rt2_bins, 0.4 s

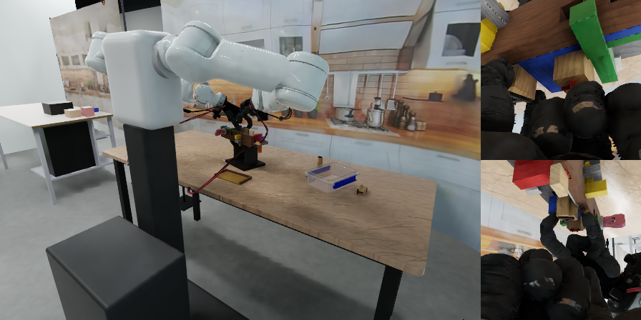R 399 -86 261, -8 61 -79, -88 -41 -23, 68, tips -30 -111 196, -30 -195 196, 6 -121 124, 17 -127 123, 27 -118 106. L 478 -22 188, -10 -48 -87, 96 -28 4, 33, tips -8 115 197, -13 161 201, 3 115 136, 20 117 137, 34 114 113. Camera -528 -766 485, 75 57 -34, 60 -80 0

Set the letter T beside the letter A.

0 128 128 128 128 128 128 66 128 128 128 128 128 128 128 128 128 128 128 128 128 128 128 129 133 139 128 128 128 157 128 128 128 128 128 128 128 128 128 128 128 128 128 128 128
